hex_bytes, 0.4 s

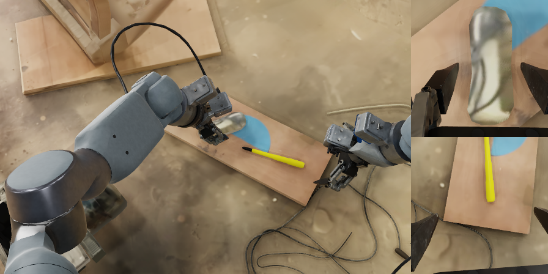R 247 1085 361, -44 88 14, 30 0 95, 101. L 36 1167 477, 44 88 18, 38 0 -92, 66. Camera 1196, 0 93 36, 100 0 0

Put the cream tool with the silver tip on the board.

80080080080080080000689381F6A080F7F9803000
